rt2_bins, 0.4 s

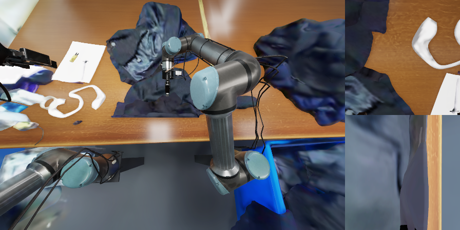R 427 8 73, -84 5 -55, -55 2 84, 9. L 364 442 422, 48 -1 -88, 0 100 -2, 88. Camera 51 7 744, 34 -4 -94, -4 -100 3

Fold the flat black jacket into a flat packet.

0 140 127 139 128 124 128 139 128 128 128 128 128 128 0
